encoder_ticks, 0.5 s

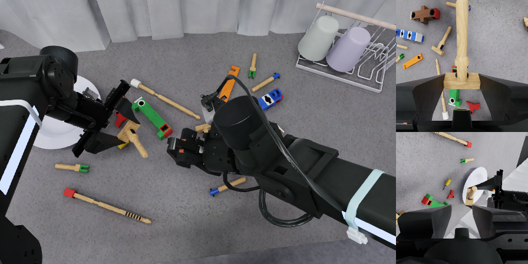R joints 29 87 48 -3 -17 59, 331 -13 239, 46 60 -66, 19 66 73, 33. L joints -9 133 115 -69 31 -38, 430 74 171, -11 -51 -85, -47 78 -41, 50. Camera 157 6 756, 36 -11 -92, -29 -96 1
2379,3036,2596,2010,1854,2715,33,1947,3557,3358,1258,2404,1611,50

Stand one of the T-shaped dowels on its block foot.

2379,3113,2650,2022,1784,2767,32,1947,3558,3355,1258,2406,1611,8
